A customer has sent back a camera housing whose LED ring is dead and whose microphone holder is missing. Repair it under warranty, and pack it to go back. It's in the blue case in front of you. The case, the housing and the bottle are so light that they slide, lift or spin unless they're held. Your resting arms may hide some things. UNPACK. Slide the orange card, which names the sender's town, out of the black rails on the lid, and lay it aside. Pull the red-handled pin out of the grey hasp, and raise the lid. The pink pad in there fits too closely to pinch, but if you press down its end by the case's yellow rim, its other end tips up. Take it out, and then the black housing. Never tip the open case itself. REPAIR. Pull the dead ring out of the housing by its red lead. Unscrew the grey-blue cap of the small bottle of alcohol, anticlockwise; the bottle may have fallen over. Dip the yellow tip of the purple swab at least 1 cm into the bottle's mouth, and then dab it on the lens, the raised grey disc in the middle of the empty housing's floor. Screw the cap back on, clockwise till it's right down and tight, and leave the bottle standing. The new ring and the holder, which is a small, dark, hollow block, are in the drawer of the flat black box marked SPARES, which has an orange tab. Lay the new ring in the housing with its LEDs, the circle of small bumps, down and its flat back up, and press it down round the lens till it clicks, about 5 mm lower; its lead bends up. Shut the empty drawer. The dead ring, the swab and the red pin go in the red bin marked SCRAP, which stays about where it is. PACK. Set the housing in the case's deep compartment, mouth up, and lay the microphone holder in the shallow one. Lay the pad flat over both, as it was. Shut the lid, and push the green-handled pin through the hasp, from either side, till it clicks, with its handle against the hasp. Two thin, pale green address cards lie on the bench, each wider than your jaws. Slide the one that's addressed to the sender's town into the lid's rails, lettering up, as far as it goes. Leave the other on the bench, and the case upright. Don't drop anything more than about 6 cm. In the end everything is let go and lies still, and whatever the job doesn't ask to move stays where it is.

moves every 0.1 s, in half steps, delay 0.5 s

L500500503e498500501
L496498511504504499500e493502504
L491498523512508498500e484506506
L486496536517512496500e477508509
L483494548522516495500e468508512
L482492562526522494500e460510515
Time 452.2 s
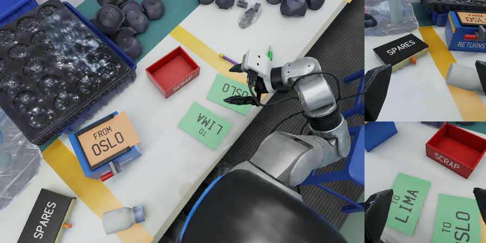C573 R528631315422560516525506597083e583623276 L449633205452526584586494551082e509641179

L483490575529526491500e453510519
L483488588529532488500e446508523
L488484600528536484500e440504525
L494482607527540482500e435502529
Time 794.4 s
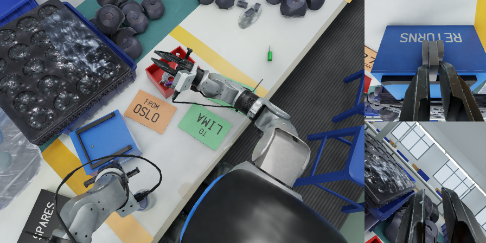C573 R488627344419472551556437554015e559634291 L457648265478590537413499451008e453593207

R705578515442568528500e536494465 L500504497
R681572491450558527500e532492467 L500504497
R651562474455548525500e529492470 L500504497
R622548467463540521500e526492472 L500504497
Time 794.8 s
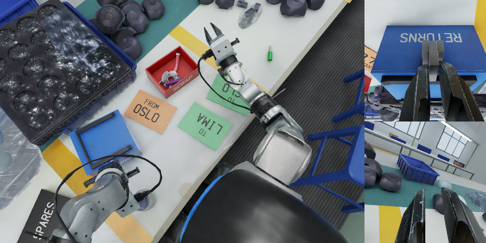C573 R529638368467492594591469529015e566635285 L457648265478590537413499451008e453593207

R592536466470530517500e520492478 L500504497
R568526471479522512500e516494481 L500504497
R543514479487512506500e511494488 L500504497
R522504489496506501500e508496494 L500504497
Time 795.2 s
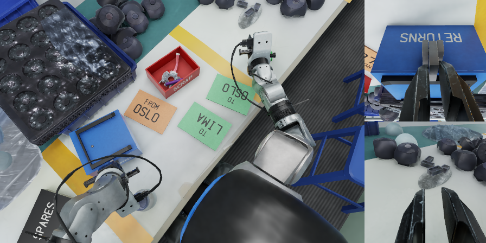C573 R559651369501520598599489501015e571634279 L457648265478590537413499451008e453593207

R512498495 L500504497
R509496498 L500504497
R507496496 L500504497
R507498496499500493500 L500504497
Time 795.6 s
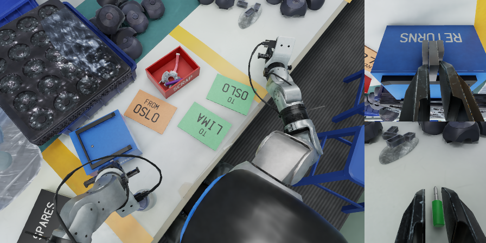C573 R574658364514537592599501484015e574633276 L457648265478590537413499451008e453593207

R506496498500500494500 L500504497
R503498500 L500504497
L500504497
L500504497
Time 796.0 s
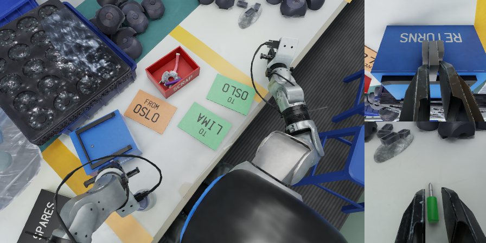C573 R576658363515539591598503482015e575633275 L457648265478590537413499451008e453593207

L500504497
L500504497
L500504497
L500504497
L500504497
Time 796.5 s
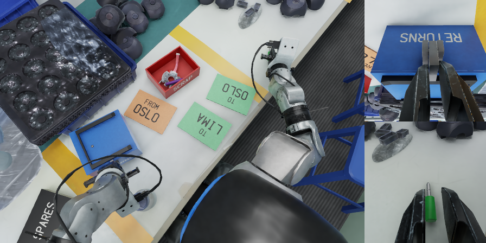C573 R576658363516539591598501482015e575633275 L457648265478590537413499451008e453593207

R497512500500490500521 L500504497
R494522502500482500521 L500504497
R494520502500486500511 L500504497
R497522503500494500500 L500504497
R496526501 L500504497
R499534498 L500504497
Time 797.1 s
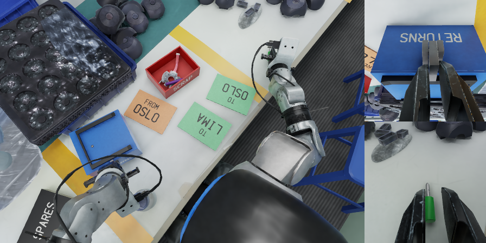C573 R576658363515539591599501483025e575632275 L457648265478590537413499451008e453593207

R499538498 L500504497
R500528500 L500504497
R499518498 L500504497
R497512497 L500504497
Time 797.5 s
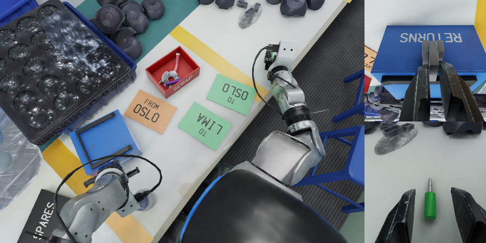C573 R576662363510538592599501489035e575633275 L457648265478590537413499451008e453593207

R496508498500498500464 L500504497
R496506498498498501464 L500504497
R494504500498500501479 L500504497
R494504500500500503487 L500504497
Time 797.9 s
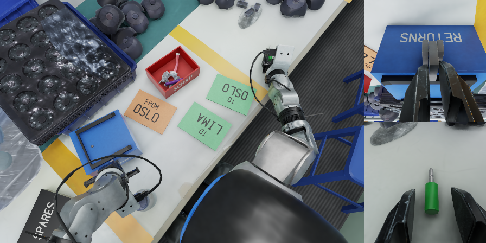C573 R576667363510538592599500489035e573634276 L457648265478590537413499451008e453593207

R494502500500500503487 L500504497
R497504500498500501487 L500504497
R499492498 L500504497
R499478498 L500504497
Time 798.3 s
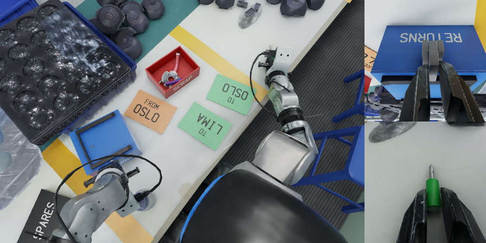C573 R576668363510538592599500490013e572634276 L457648265478590537413499451008e453593207

R497466500 L500504497
R500462503 L500504497
R501460502 L500504497
R504460502 L500504497
